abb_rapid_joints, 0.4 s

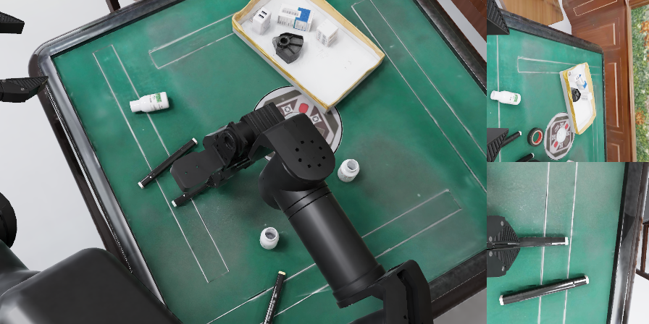R joints -61 -8 78 -82 14 -3 87, 331 157 48, -22 20 -95, 27 95 14, 5. L joints 37 25 82 -147 25 66 -73, 265 456 254, 76 -27 -59, -36 -93 -3, 108. Camera 166 -80 968, 24 21 -95, 67 -74 0
T_ROB_R: MoveAbsJ [-61.2,-7.8,77.7,-82.1,14.4,-3.4,87.1], vmax, fine, tool0;
T_ROB_R: g_MoveTo 4.5;
T_ROB_L: MoveAbsJ [36.9,25.5,81.9,-147.4,24.8,65.7,-73.2], vmax, fine, tool0;
T_ROB_L: g_MoveTo 107.8;

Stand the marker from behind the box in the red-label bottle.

T_ROB_R: MoveAbsJ [-61.3,-7.7,77.8,-81.8,14.5,-3.4,87.1], vmax, fine, tool0;
T_ROB_R: g_MoveTo 19.5;
